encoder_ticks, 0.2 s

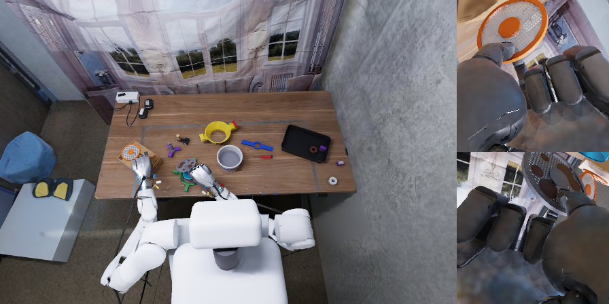R joints -57 -18 -57 -92 -87 -16 -37, 395 198 146, 68 55 -49, -48 -19 -86, 0, tips -41 -161 225, -43 -167 225, -17 -148 130, 6 -146 128, 25 -145 122. L joints 91 40 3 -115 64 34 23, 474 410 142, 59 36 -72, 62 37 69, 0, tips -67 164 211, -73 169 215, -37 148 124, -17 150 123, 3 155 118. Camera -130 -5 1335, 46 -2 -89, -5 -100 -1
1395,1842,1399,1002,1058,1861,1621,0,-41,-161,225,-43,-167,225,-17,-148,130,6,-146,128,25,-145,122,3083,2509,2081,736,2777,2430,2305,0,-67,164,211,-73,169,215,-37,148,124,-17,150,123,3,155,118

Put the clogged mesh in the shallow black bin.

1395,1842,1399,1002,1058,1861,1621,0,-41,-161,225,-43,-167,225,-17,-148,130,6,-146,128,25,-145,122,3080,2508,2080,735,2779,2431,2309,0,-67,163,211,-73,170,215,-37,148,124,-17,150,123,3,155,118
